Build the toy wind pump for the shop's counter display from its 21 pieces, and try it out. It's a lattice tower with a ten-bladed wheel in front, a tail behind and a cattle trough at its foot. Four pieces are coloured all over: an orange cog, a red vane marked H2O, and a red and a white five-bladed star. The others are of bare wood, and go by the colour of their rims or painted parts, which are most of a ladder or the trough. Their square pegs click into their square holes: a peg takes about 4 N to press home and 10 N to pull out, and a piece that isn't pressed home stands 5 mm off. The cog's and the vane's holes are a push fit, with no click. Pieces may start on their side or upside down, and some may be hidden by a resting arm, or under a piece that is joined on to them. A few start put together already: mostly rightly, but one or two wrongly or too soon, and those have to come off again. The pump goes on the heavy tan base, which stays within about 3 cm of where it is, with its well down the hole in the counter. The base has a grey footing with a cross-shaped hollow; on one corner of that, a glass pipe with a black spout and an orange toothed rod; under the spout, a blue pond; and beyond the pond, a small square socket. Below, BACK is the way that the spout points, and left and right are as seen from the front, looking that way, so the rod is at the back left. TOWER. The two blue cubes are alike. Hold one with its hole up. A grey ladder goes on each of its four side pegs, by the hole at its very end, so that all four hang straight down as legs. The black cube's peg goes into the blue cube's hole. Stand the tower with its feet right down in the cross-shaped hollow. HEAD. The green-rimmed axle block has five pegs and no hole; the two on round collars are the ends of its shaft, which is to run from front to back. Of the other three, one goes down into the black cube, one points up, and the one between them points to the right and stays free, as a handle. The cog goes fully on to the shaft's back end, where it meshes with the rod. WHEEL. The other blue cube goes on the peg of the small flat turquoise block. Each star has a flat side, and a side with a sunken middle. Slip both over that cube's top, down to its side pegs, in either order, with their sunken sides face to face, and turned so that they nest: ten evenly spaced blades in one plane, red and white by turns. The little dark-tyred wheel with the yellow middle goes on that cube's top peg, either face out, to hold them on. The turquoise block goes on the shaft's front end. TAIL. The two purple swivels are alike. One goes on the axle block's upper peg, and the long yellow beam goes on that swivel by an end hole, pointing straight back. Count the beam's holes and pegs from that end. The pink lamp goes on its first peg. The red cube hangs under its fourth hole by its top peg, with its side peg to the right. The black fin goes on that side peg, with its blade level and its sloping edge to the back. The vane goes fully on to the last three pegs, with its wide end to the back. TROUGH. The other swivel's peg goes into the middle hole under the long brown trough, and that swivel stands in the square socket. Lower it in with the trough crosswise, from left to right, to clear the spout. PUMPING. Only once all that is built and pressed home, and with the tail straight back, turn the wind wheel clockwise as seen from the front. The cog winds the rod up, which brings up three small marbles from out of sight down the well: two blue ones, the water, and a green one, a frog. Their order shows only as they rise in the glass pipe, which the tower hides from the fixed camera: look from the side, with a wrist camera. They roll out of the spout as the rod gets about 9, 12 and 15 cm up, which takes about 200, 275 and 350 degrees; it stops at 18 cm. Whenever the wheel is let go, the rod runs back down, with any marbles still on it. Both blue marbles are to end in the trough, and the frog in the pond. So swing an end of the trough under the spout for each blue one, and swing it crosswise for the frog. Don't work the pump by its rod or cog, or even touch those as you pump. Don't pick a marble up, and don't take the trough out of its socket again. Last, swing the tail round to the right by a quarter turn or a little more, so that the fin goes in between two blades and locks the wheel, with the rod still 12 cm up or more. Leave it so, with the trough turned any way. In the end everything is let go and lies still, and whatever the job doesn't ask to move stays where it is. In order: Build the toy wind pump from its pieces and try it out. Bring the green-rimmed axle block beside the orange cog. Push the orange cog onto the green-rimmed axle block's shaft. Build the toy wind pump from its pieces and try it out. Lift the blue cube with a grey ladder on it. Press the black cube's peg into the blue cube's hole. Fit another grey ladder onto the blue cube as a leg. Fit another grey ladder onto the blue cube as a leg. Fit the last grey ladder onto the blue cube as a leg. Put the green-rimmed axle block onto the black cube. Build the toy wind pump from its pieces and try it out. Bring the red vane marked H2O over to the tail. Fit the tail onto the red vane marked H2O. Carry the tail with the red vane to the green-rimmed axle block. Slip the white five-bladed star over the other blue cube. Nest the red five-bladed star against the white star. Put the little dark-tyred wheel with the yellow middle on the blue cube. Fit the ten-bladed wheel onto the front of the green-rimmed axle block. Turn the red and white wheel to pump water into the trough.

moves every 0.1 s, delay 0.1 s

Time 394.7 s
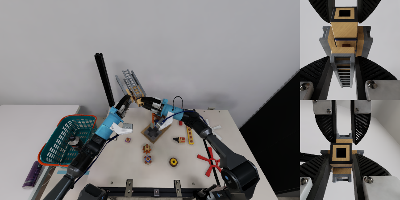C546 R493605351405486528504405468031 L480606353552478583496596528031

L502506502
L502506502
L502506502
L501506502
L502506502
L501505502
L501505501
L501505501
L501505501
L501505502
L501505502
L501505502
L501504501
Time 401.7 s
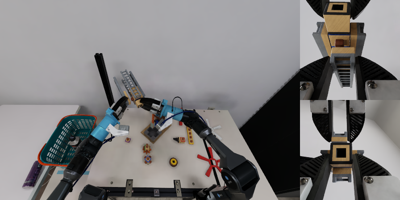C546 R492604349404485526506406467031 L477608352553482583495597525031

R502502506 L499499499
R502501506
R502501506 L499499499
R502502506 L499499499
R502501506
R502501506
R502501505
R502502505
R502502506
R502501505
R502501505
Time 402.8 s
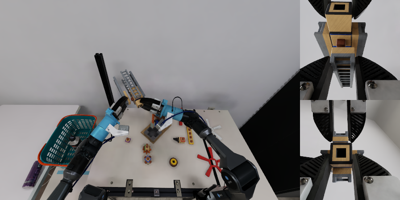C546 R492604349404485526506406467031 L477607351553481582495597525031

R502502506
R502501506
R502501505 L502499499500499500490
R502501505 L504497498501498500490
R502501506 L504498498
R502501506 L502499500499497501490
R502501505 L501501501499497501490
R502501506
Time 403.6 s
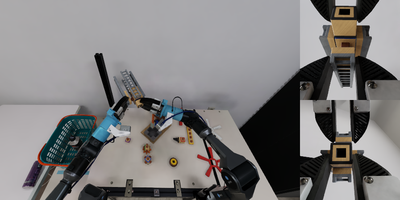C546 R492604349404485526506406467031 L478606351552480583494596527031

R502502506
R502501506
R502501506
R502501505
R502502505
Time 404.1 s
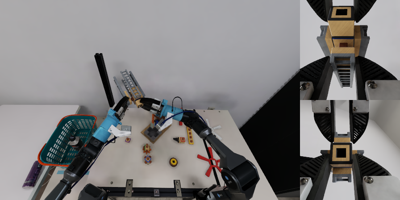C546 R492604349404485526506406467031 L478607351551481584494596526031

R502502506
R502501506
R502501506
R502501505
R502501505
R502501506
R502501506
R502501506
R502501506
R502501506
R502501505
R501501505
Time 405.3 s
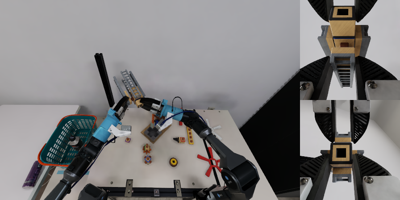C546 R492605349405485526505406467031 L478606351551480584494596526031

R501501503
R501501502
R501501502
R501501502
R501501502
R501501502
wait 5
L501501502499501500490
L502501504499502500490
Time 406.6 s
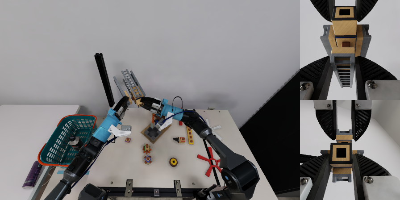C546 R493605350405486527505406467031 L478606351551480584495596526031

L502501505
L501502505
L501502505
L501503505
L501502504
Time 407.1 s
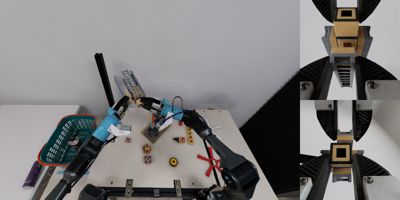C546 R493605350405486527505406467031 L479606351552481583495596526031

L501502504
L501502504
L501502504
L501502504
L501502504
L501503504
L501502503
L501502503
L501502503
L501502502
L501501502
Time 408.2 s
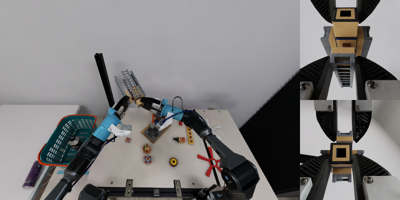C546 R493605350405486527505406467031 L479606351552481583494596526031

L500501502
L500502502
L500502502
L501502502
L501501502
L501501502
L500502502
L500502502
L501501502
L501502502
L501502502
L500502503
L500502504
L500502503
L500503503
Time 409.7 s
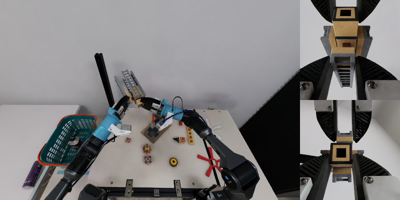C546 R493605350405486527505406467031 L479606352552481583495596526031

L500502503
L501502502
L501503502
L501503503
L500503503
L501503502
L501502502
L501503502
L500503503
L500503503
L501503502
L501503502
L501503502
L500503503
L500503503
L500503502
L501503502
L501503503
L501503502
L501503502
L500503503
L500503503
L501503502
L501503502
L501503502
L501503503
L501503503
L501503503
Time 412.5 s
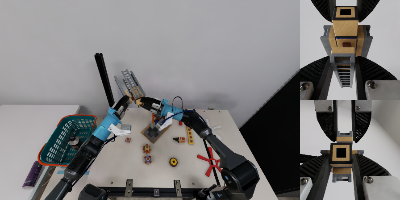C546 R493605350405486527505406467031 L479606352552480583494596526031

L502503504
L503503504
L504502504
L505502504
L504502505
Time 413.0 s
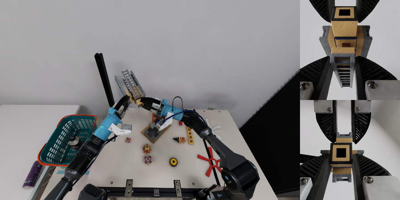C546 R493605350405486527505406467031 L479606352552480583495596527031

L504503506
L503503506
L504503505
R499500498 L504503505
R499500498 L503503504
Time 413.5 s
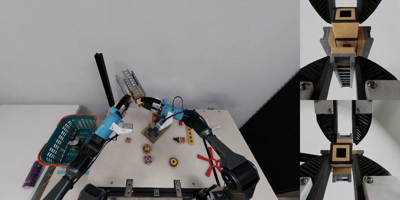C546 R493605351405486528504406467031 L480606353552480583495596526031

R499500498 L503503503
R498500498 L503503503
R499500498 L503503503
R499500498 L503503503
R499500498 L503503503
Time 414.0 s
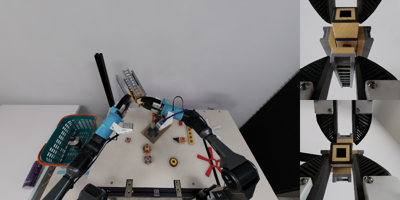C546 R493605351405486529504406468031 L480606353552480583495596526031

R499500498 L503503503
R498500498 L502503502
R498500497 L502503501
R498500497 L501502501
R498500497 L501502501
R498500497 L501502500
R498500497
R498500497 L501502500
R498500497 L501502501
R498500497 L501502501
R498500498 L501502501
R498500498
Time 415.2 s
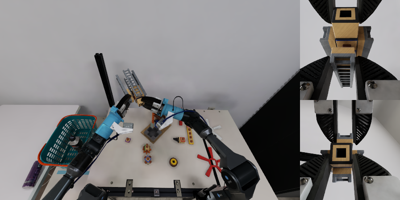C546 R494605351405486529504406468031 L480606354552480583495596526031

R498500498
R498500498
R498500498
R499500498
R499500498
R499500498
R499500498
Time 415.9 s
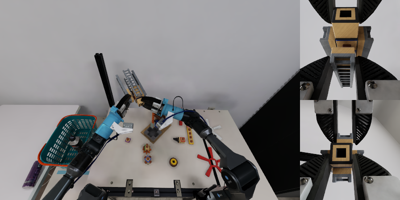C546 R493605351405486529504406468031 L480606354552480583495596526031

R499500498 L500501499
R499500498 L499502499
R499500498 L497502499
R499500498 L496503500
R499500498 L497505500
L498507499
L497507501
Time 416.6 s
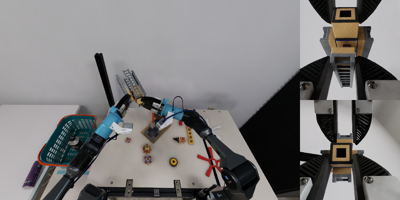C546 R493605351405486529504406467031 L480606354553480583495596527031

L496506503
L497508502
L499509501
L498509502
L497509503
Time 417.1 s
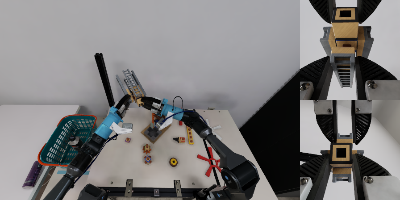C546 R493605351405486529504405468031 L480606354553479582495596527031

L498507503
L498506502
L499505502
L500505503
L500505503
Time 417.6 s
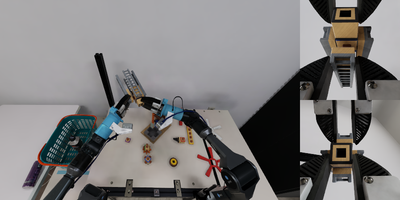C546 R493605351405486529504405468031 L480606354553479582495596528031

L500505502
L499504502
L499504502
L499504502
L499504501
L499503501
L499504501
L500504502
L500504502
L498505501
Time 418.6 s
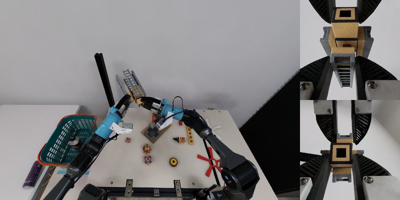C546 R493605351405486529504405468031 L480606354553479582495596528031

L497505500
L496507501
L495509502
L496509501
L498509499
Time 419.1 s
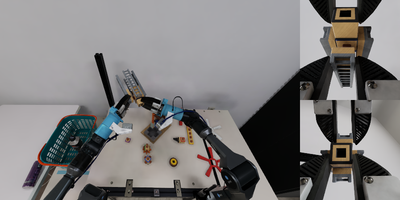C546 R493605351405486528504405468031 L480606353553479582496596528031

L497507499
L498506499
L497505501
L496504502
L496504504
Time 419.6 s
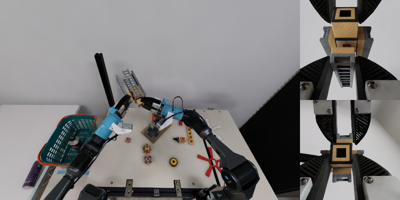C546 R493605350405486528505406468031 L480606353553479582496596527031

L495505505
L495506505
L495507505
L496507503
L497508501
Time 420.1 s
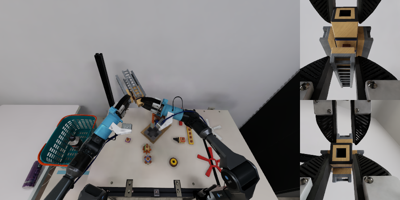C546 R493605350405486528505406468031 L480606353553479582495596527031

L498508499
L498508499
L499507502
L499506504
L500506504
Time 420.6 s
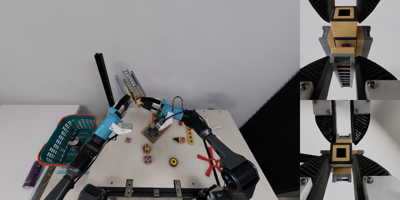C546 R493605350405486528505406468031 L480606353553479582495596528031

L499506503
L499505502
L499504502
L499504502
L499504502
L499504502
L499504502
L499504502
L499504501
L499503501
L499503501
L499504502
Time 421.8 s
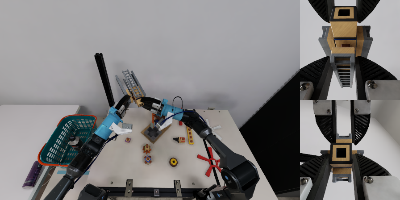C546 R493605350405486528504406468031 L480607353552479583495596527031

L499504501
L499503501
L499503501
L499504502
L499504501
L499503501
L499503501
L499504502
L499503501
L499503501
L499503501
L499503501
L499503501
L499502501
L499502501
L498502500
L497502499
L496503498
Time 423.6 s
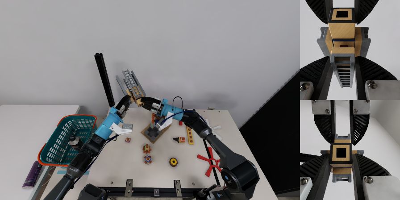C546 R493605350405486528504406467031 L480607353553480583495596526031

L495505498
L495504497
R501499502 L496502497
R501499502 L495501498
R501500502 L494500499
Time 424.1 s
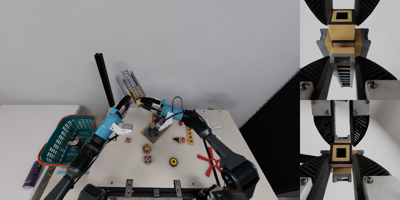C546 R493605350405486527505406467031 L480607353553480582495596526031

R501500502 L493500500
R501499502 L493500502
R501499502 L493502502
R501499502 L493503502
R501499502 L494504502
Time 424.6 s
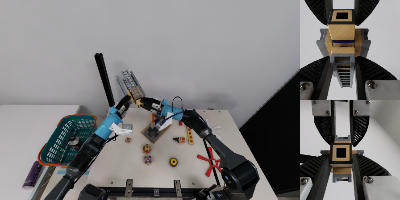C546 R493605350405486527505406467031 L480607353554481582495596526031

R501499503 L495506501
R501500502 L496505499
R501500502 L496505498
R501499502 L496504498
R501499502 L496502498
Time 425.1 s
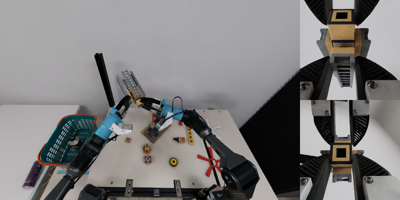C546 R493605350405486527505406467031 L480607353553480582495596527031

R501500502 L496502500
R501499502 L496502502
R501499502 L496502502
R501499502 L496502502
R501499502 L496502502
R501499502 L496502502
R501499502 L496502502
R501499502 L496502501
R501499502 L497502501
R501499502 L497502501
R501500502 L496502502
R501499502 L496502502
R501499502 L497502502
R501499502 L497502501
R501499502 L497502501
R501499502 L496502502
R501499502 L496502502
L496502501
L497502501
L497502501
L496502502
L496502502
L496502501
L497502501
L497502502
L496502502
L496503502
L497503501
L497503501
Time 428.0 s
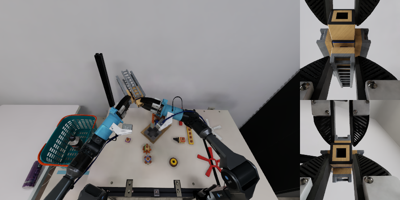C546 R493605350405486527505406467031 L480607353553480582495596527031

R497505497500498499490 L499500501500499500490
R495509494501497498490 L500497500501500499490
R494509491501496497490 L502498501
R493509489501495497490 L503499502
R492509486501494497490 L504499501501500500490
R491510483501493497490 L505499501
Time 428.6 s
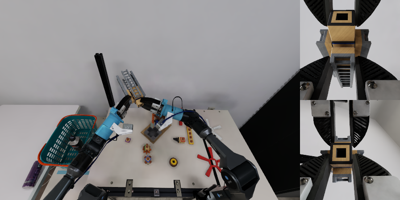C546 R492605350405486527505406467031 L481607353553479582496596527031

R490511480502491497490 L506499501500501501490
R488511477502490497490 L507499501
R487511474502489497490 L507500501
R486512472502488496490 L507501501500502500490
R486512472502488496490 L506501500
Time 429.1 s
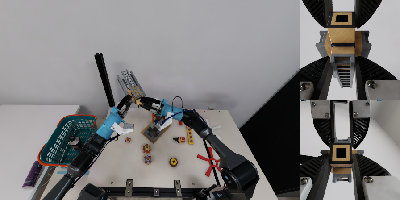C546 R492605349405486526505406467031 L482606353553479582495596527031

R487512473502489497490 L505500500
R487512473502489497490 L505500500
R487512473502489497490 L505500500
R490510481501492498490 L503499500
R492510487500494498490 L501498499501501500490
R493510489500495498490 L500497499
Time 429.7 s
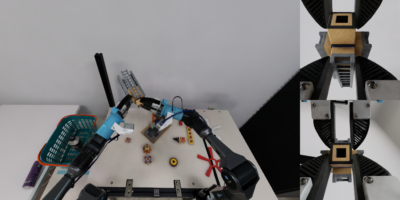C546 R492605349404486526504406467031 L482606353553480582495596527031

R495509493500496498490 L499497499501500500490
R497509496500498498490 L498497499
R498508499499499499490 L498497499501499499490
R499508501 L497497500
R500508504499500499490 L497497500
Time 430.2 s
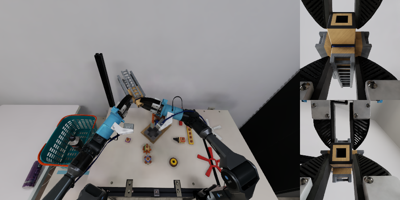C546 R492605349405486526504406467031 L482606354553480582495596527031

R500508503 L497498501
R500508504499501499490 L496498500
R502508507 L496497500
R502508507499502499490 L496497500
R502508506 L497497499
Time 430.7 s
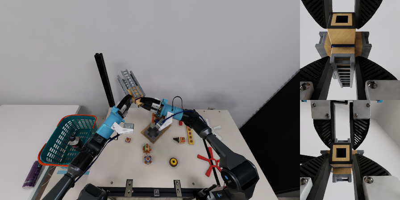C546 R492605350405486526505406467031 L482606354553480582495596526031

R502508506 L497498499
R501508506 L497498499
R501508506 L496498500
R502508506 L496498500
R502508506 L497498499
R502508506 L497498499
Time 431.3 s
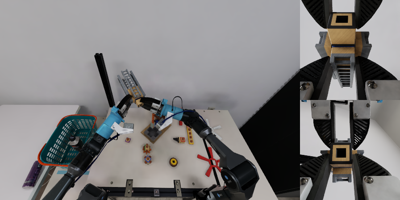C546 R492605350405486527505406467031 L482606354554480582495596526031

R502508506 L497498499
R501508506 L496498500
R501507506 L496498500
R501506505 L496497499
R501506505 L496497499
R501506504 L496497499
R501506504 L496497499
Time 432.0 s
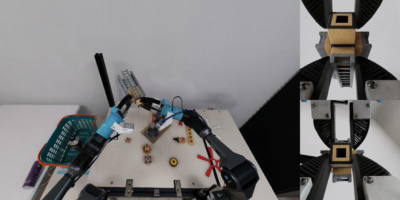C546 R492605350405486527505406467031 L482607354554480582495596526031

R501506505 L496497499
R501506505 L497497499
R501506505 L497497499
R501506505 L497497499
R501506505 L497497499
R501506504 L497497499
R501505504 L497497499
R501505503 L497497499
R501505503 L497497499
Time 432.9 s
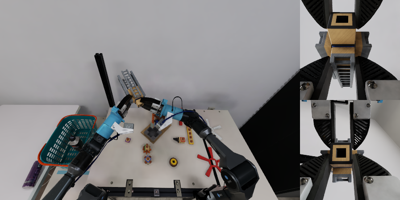C546 R492605350405486527505406467031 L482607354554481582495596526031

R501505503 L497497499
R501505503 L497497499
R501505503 L497497499501499499517
R501505503 L497497499501499499518
R501504503 L497497499501499499514
R498500497 L499498498
R497500496 L500497498
R497500496 L500497497
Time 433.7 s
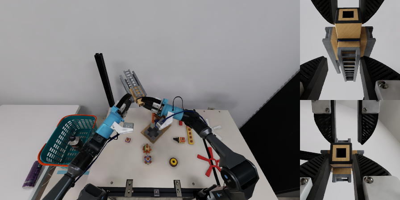C546 R494606352405487530503405468031 L481607354552480583495596526048

R497499495 L500498497
R497500496 L496500490
R497500496 L493502483
R497499495 L489505475
R497498495 L488506472
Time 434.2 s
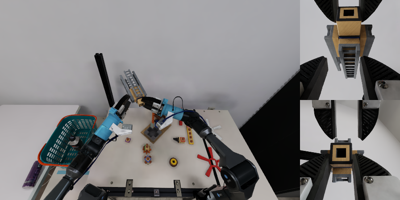C546 R494607353406487530503405468031 L478607351552479583496596527048

R500488492495498503490 L492507479
R504480491491497506490 L496506486
R509468489486497510490 L500503492
R513457486484497513490 L501502495
R516448482483496516490 L502501496
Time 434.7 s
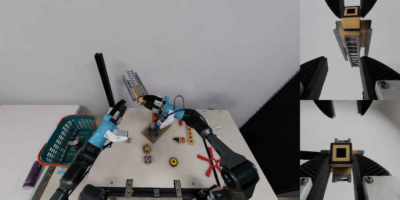C546 R497604355407486534509402485031 L475608346552479583496596527048

R517445481483496517490 L502502497
R517445480483496518490 L501501497
R517447481484496518490 L501501497
R518448481484495518490 L502501497
R519448481485495518490 L502501497
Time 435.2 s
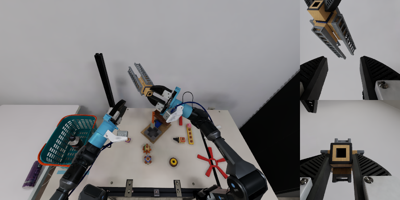C546 R504588353411474538533406511031 L475608346552479583496596527048

R520449480485495519490 L502501497
R520450480485495519490 L501501497
R521451479486494520490 L501501497
R522452479486494520490 L501501497
R523453479487494520490 L502501497
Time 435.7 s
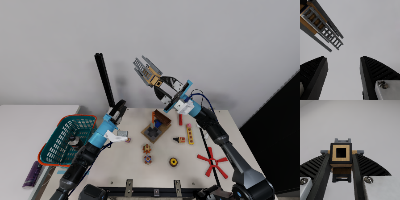C546 R513573351419461544555423534031 L475608346552479583496596527048

R523454480487494520490 L502501496
R523456480488493521490 L502501496
R524458480488493521490 L501501497
R523461480488493521490 L501501497
R523462480488493521490 L502501497
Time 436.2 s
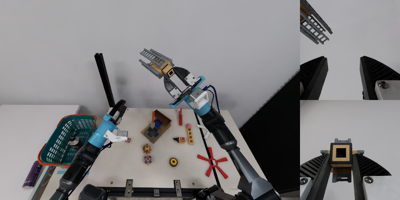C546 R524561350430450551572451550031 L475608346552479583496596527048

R523465481489493520490 L502501497
R521468481490493519490 L502501497
R514474481494494514490 L502501497
R512477482495494513490 L502501497
R511478482496494512490 L502501497
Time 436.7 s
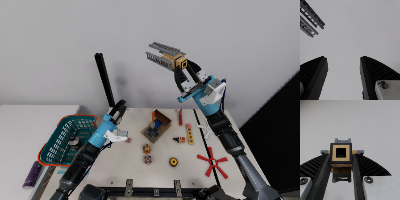C546 R532555350441444559578480559031 L475608346552479583496596527048

R510479482496494511490 L502501497
R508479480498494509490 L502501497
R506481480499495508490 L501501497
R506482481499495509490 L501501497
R507482482498495509490 L502501497
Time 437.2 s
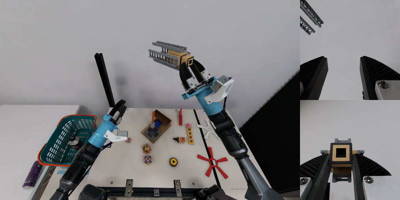C546 R537553351447444564578497562031 L475608346552479583496596527048

R507482482498495509490 L502501497
R505482481500495507490 L502501497
R503482480502496505490 L501501497
R500482479505496503490 L501501497
R499483479506497502490 L502501497
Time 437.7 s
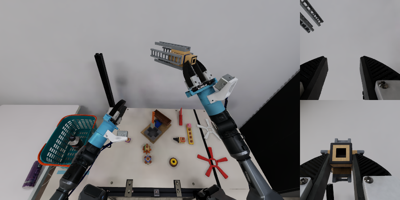C546 R539553352451445567577508563031 L475608346552479583496596527048

R498483478506497501490 L502501497
R498483478507497501490 L502501497
R498483479507497501490 L501501497
R498483479507497501490 L502501497
R498483479507497500490 L502501497
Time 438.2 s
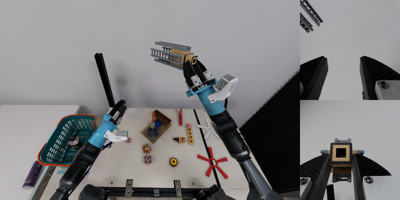C546 R539553352451444567577510563031 L475608346552479583495596527048

R498483479507497500490 L502501497
R498483479507497501490 L501501497
R498483478507497500490 L502501497
R498483478507498500490 L502501497
R497483479507497500490 L502501497
